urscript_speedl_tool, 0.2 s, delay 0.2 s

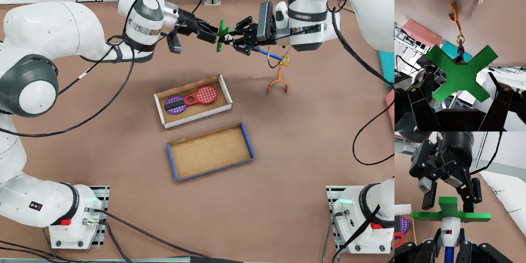R 76 799 633, -89 40 21, 14 -21 97, 28. L 48 781 632, 88 48 -1, -23 45 86, 80. Camera 1036, -4 94 33, 100 4 0

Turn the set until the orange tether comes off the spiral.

speedl(in_tool([0.000, 0.000, 0.000, 0.00, 0.00, 0.00]), a=5) # right
rq_move(254) # right
speedl(in_tool([0.000, -0.001, -0.002, 0.00, 0.00, 0.00]), a=5) # left
rq_move(24) # left
